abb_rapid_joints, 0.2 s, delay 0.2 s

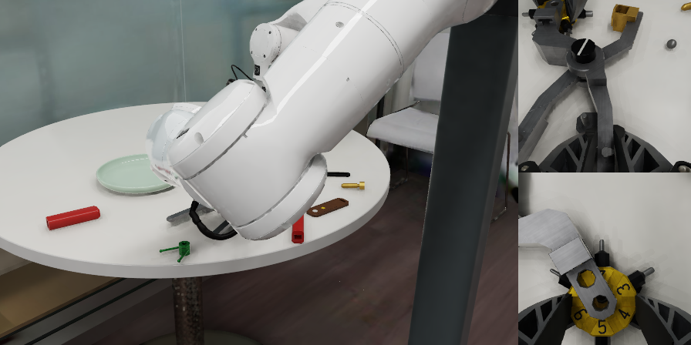R joints -11 -52 -19 -85 54 46 26, 446 -92 20, 9 24 -97, 94 -35 0, 52. L joints 68 -40 -38 -98 -20 20 -42, 355 64 15, 12 -69 -71, -98 -18 0, 12. Camera -180 770 465, 53 -75 -39, -82 -58 0
T_ROB_R: MoveAbsJ [-10.7,-52.4,-19.1,-85.2,54.2,45.8,25.6], vmax, fine, tool0;
T_ROB_R: g_MoveTo 52.1;
T_ROB_L: MoveAbsJ [68.2,-39.9,-38.0,-98.3,-19.9,20.3,-41.9], vmax, fine, tool0;
T_ROB_L: g_MoveTo 12.1;

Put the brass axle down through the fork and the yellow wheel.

T_ROB_R: MoveAbsJ [-9.4,-51.4,-19.1,-86.5,54.3,46.5,26.5], vmax, fine, tool0;
T_ROB_R: g_MoveTo 67.1;
T_ROB_L: g_MoveTo 0.0;
